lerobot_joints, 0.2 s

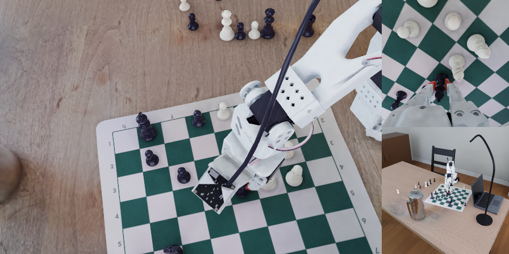R joints -27 8 19 54 115, 190 105 31, 13 8 -99, -76 65 -4, 12. Camera 212 268 511, 10 -46 -88, -99 -2 -11
{"j1.pos": -27.3, "j2.pos": 7.7, "j3.pos": 19.2, "j4.pos": 54.3, "j5.pos": 115.0, "grip.pos": 11}

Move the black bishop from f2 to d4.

{"j1.pos": -25.9, "j2.pos": 7.7, "j3.pos": 18.1, "j4.pos": 55.0, "j5.pos": 114.6, "grip.pos": 24}
